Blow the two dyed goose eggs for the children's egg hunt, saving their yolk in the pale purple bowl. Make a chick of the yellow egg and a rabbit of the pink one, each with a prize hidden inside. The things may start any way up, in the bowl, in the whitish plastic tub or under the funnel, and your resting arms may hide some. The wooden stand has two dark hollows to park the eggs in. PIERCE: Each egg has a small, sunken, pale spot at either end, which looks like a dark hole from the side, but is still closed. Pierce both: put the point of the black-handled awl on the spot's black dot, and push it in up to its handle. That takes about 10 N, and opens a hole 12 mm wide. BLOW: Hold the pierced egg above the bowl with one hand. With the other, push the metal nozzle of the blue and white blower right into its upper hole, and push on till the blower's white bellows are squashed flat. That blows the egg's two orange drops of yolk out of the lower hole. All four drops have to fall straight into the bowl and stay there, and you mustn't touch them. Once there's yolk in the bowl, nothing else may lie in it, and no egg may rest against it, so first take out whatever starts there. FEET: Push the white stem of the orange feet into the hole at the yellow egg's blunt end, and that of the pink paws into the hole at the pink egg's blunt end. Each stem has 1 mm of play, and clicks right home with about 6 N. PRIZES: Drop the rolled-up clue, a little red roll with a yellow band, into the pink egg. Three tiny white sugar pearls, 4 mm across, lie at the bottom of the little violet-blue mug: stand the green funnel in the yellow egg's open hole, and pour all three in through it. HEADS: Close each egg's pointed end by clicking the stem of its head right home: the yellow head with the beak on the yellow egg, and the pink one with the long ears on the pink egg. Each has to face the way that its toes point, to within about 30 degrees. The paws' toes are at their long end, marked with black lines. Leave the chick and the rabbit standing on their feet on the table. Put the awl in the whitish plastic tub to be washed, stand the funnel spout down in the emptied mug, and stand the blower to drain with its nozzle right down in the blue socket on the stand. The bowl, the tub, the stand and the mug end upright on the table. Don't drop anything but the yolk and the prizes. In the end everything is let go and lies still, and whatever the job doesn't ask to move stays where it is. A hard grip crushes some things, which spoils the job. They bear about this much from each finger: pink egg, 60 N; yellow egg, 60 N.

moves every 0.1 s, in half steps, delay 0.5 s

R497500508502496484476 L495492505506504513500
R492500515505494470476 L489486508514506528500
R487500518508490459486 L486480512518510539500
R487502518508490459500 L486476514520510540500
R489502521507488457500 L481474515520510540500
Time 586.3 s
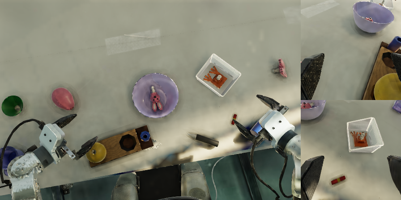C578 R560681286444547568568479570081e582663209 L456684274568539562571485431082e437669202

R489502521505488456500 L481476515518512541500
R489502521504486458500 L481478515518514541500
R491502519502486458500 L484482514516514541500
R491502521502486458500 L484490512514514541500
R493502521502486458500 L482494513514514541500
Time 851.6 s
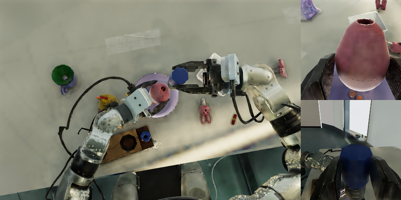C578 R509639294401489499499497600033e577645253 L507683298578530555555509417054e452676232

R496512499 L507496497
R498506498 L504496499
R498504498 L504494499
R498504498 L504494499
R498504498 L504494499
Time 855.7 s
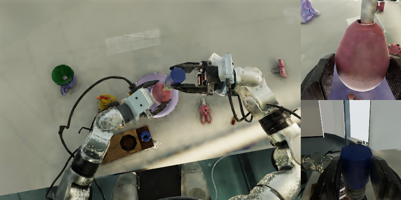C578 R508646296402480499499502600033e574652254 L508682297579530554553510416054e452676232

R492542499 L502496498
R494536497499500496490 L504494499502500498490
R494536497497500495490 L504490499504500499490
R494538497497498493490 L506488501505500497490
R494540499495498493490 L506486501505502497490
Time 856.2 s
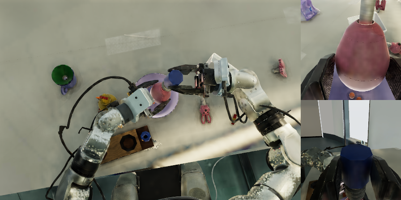C578 R507653296402480499499502600033e573655255 L507683298579530554554510416054e452676232

R494536497495498493490 L506484501507502497490
R496532497495500493490 L506482501507502497490
R495534495495498493490 L508478501509502497490
R495538495493498493490 L508478501509504495490
R495538495493498493490 L508476501509504495490
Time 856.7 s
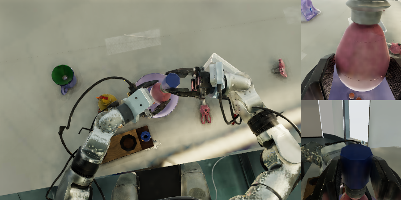C578 R506658296402480499499501600033e571658255 L507683298578530554554510417054e452676232

R497532495495500493490 L508476501509504495490
R497532495495500493490 L508478501507502497490
R497532495493498493490 L508476501507502497490
R496530497493498493490 L508476501509502495490
R497526495493498493490 L510472502509504495490
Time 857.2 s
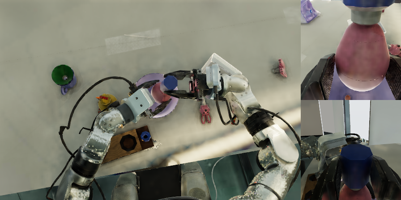C578 R506662296402481499498502600033e569660255 L508682297579528554554510416054e452676232

R497524495493498493490 L510470502511504494490
R497524495493498491490 L510470502511504494490
R497524495493498491490 L510470502511504494490
R497524495493498491490 L510470502511504496490
R497524495493498493490 L510470502511504496490
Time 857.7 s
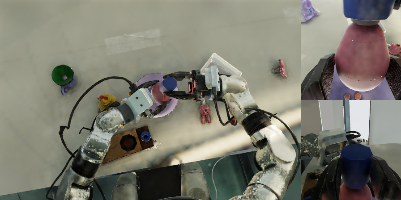C578 R505663296402480499498502600033e568661255 L508682297578530554554509416054e452676232

R497524495493498493490 L510474502509504495490
R497524495493498493490 L510474502509504495490
R497524495493498491490 L508474501509504495490
R497518495495498493490 L506482501507502497490
R499512496497500495490 L502490498504502499490
R499506496498500498490 L500498498502500500490
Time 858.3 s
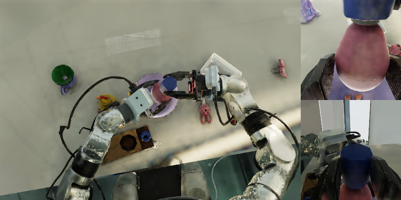C578 R505663296402480499498501600033e568661255 L508682298579530554554510417054e452676232

R499500496 L498506498500500502490
R505476497 L498508498
R509452495 L498508498
R511436496 L496506499
R511432496 L496508501
R510430498 L494508501
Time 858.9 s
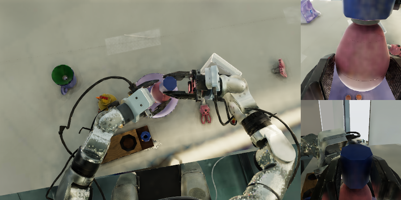C578 R505662296402480499499501600033e569660255 L508682298579529555554510417054e452676232

R510426498 L493510503
R512416498 L487522504491494505490
R513412496503498507490 L485528504489492506490
R509442497 L480504523488492502490
R504474499 L478476541488492496490
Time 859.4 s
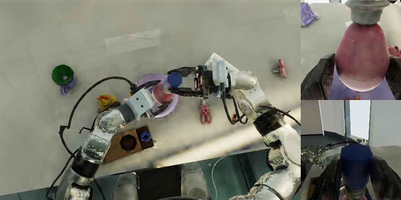C578 R508651295401484499498503600033e574653254 L509680297581526553552512415054e452676232

R502490500 L478480535488494496490
R502492500 L476482537486492496490
R502492502 L475476543485492494490
R502492500 L476480539488492496490
R487482480500502500490 L476480539487492494490
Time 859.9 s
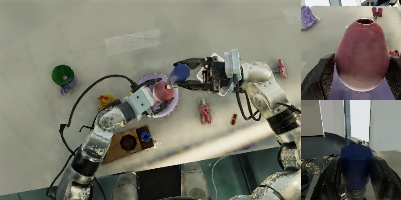C578 R510639295402482498498502600033e576647254 L509676300581525554553511416054e452675235

R472474459500504498490 L475474545485494494490
R475476462 L478480539487494494490
R468488455501502496490e513500484 L481504521488494498490
R461496450499506494490e513502482 L487518506490494502490
R458500441502504490490 L489516504491496503490
